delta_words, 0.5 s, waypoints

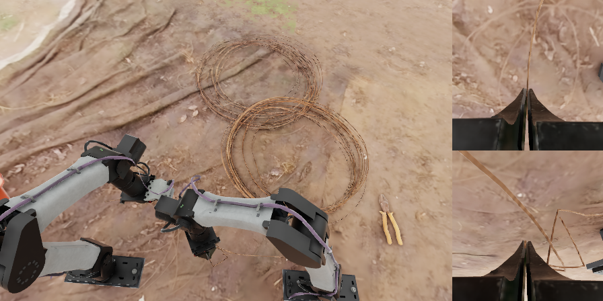R -34 800 163, 6 99 -9, 91 -2 41, 1. L -238 771 315, 33 94 -3, -15 2 -99, 2. Camera 1157, 2 84 55, 100 -3 0

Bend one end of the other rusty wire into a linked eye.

R left 1 up 5 away 34 cw 40 close 1 L left 2 down 1 near 25 tipnear 2 ccw 15 tipleft 1 close 2
